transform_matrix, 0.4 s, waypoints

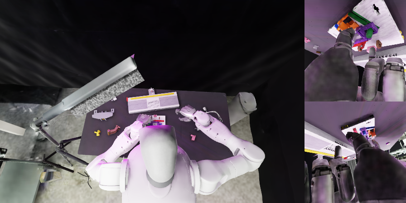R 412 -158 122, 10 31 -95, -89 -40 -22, 27, tips -44 -78 198, -43 -113 198, -26 -79 97, -5 -80 91, 14 -85 82. L 371 57 54, 1 -26 -96, 100 2 1, 55, tips -48 71 195, -48 137 196, -22 83 95, -3 85 90, 15 90 78. Camera 7 29 1301, 40 1 -91, 1 -100 -1
right matrix: 0.446 -0.890 0.096 0.412 -0.863 -0.399 0.309 -0.158 -0.237 -0.221 -0.946 0.122; gripper: 0.027; thumb: -0.044 -0.078 0.198; index: -0.043 -0.113 0.198; middle: -0.026 -0.079 0.097; ring: -0.005 -0.080 0.091; little: 0.014 -0.085 0.082
left matrix: -0.020 1.000 0.012 0.371 0.964 0.022 -0.263 0.057 -0.264 0.007 -0.965 0.054; gripper: 0.055; thumb: -0.048 0.071 0.195; index: -0.048 0.137 0.196; middle: -0.022 0.083 0.095; ring: -0.003 0.085 0.090; little: 0.015 0.090 0.078

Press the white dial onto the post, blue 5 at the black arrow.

right matrix: 0.125 -0.985 0.123 0.435 -0.948 -0.082 0.307 -0.213 -0.292 -0.155 -0.944 0.097; gripper: 0.029; thumb: -0.044 -0.078 0.197; index: -0.043 -0.112 0.198
left matrix: -0.021 1.000 0.012 0.371 0.964 0.023 -0.263 0.057 -0.263 0.006 -0.965 0.054; gripper: 0.057
